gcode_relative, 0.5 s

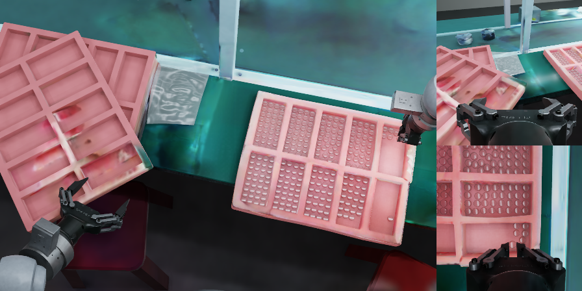R 600 -297 47, 6 0 -100, 100 -1 6, 13. L 300 341 176, 78 -21 -59, -26 -96 -1, 102. Camera 102 57 1249, 30 6 -95, 21 -98 0

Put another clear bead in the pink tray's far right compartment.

T1 G91 G1 X6.6 Y0.9 Z-27.7 A0.0 B0.1 C0.0 S8.0
